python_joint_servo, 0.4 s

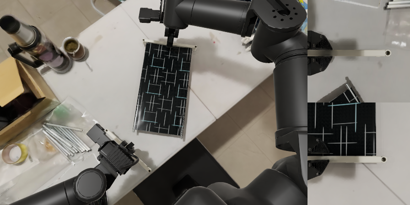R joints -78 -47 92 -73 -40 67 43, 503 -375 72, -2 2 -100, 69 -72 -3, 13. L joints -87 35 -122 -135 158 -24 68, 239 60 86, -1 -1 -100, 17 -99 0, 13. Camera 224 -62 872, 13 -10 -99, -62 -78 0
right.servo_j([-1.363, -0.827, 1.614, -1.278, -0.706, 1.166, 0.756])
right.gripper.move(0.013)
left.servo_j([-1.515, 0.614, -2.132, -2.361, 2.766, -0.424, 1.188])
left.gripper.move(0.013)

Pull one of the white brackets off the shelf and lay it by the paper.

right.servo_j([-1.321, -0.873, 1.504, -1.436, -0.830, 1.312, 0.593])
right.gripper.move(0.000)
left.servo_j([-1.621, 0.768, -2.188, -2.276, 2.695, -0.012, 1.128])
left.gripper.move(0.000)
